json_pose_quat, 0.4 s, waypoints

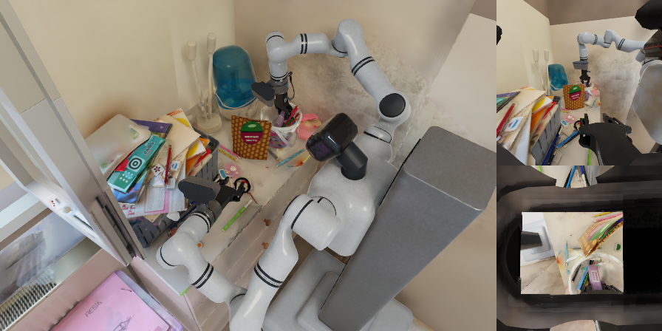R 367 -244 147, -4 -20 -98, 97 -24 1, 29. L 270 165 221, 25 -88 -40, -96 -27 0, 43. Camera -132 602 1049, 39 -49 -78, -78 -62 0
{"right": {"position": [0.367, -0.244, 0.147], "rotation": [0.065, 0.783, 0.614, -0.078], "gripper": 0.029}, "left": {"position": [0.270, 0.165, 0.221], "rotation": [0.330, 0.669, -0.504, 0.434], "gripper": 0.043}}

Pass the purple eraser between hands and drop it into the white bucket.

{"right": {"position": [0.367, -0.245, 0.138], "rotation": [0.060, 0.783, 0.614, -0.074], "gripper": 0.013}, "left": {"position": [0.270, 0.165, 0.220], "rotation": [0.326, 0.670, -0.506, 0.435], "gripper": 0.044}}
